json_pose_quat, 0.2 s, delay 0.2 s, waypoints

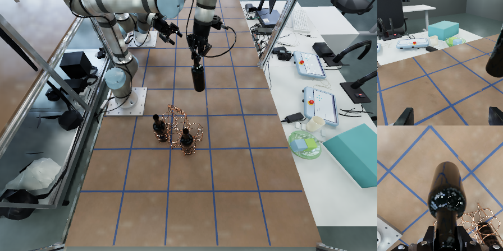R 469 -391 381, -15 -16 -98, 72 -70 0, 31. L 366 -99 289, 79 -45 -43, -50 -87 0, 88. Camera 441 -1060 896, -1 49 -87, 100 0 -1
{"right": {"position": [0.469, -0.391, 0.381], "rotation": [0.045, 0.915, 0.387, -0.101], "gripper": 0.031}, "left": {"position": [0.366, -0.099, 0.289], "rotation": [0.137, 0.816, -0.217, 0.518], "gripper": 0.088}}

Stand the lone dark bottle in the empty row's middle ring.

{"right": {"position": [0.439, -0.521, 0.381], "rotation": [0.072, 0.862, 0.487, -0.121], "gripper": 0.000}, "left": {"rotation": [0.138, 0.817, -0.217, 0.517]}}
